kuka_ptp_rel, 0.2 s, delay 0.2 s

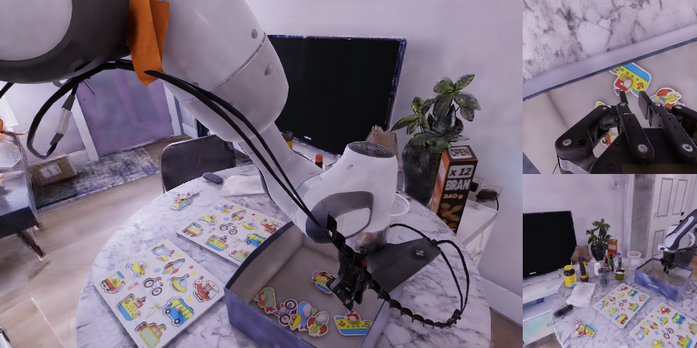R joints -29 40 2 -108 -2 149 -97, 562 -281 66, 1 -1 -100, -95 32 -1, 23. Camera 147 -421 599, 66 58 -48, 64 -77 -6

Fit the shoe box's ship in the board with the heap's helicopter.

PTP_REL {A1 0.00, A2 0.70, A3 -0.01, A4 0.09, A5 -0.02, A6 0.57, A7 0.01}
GRIP(23.1)
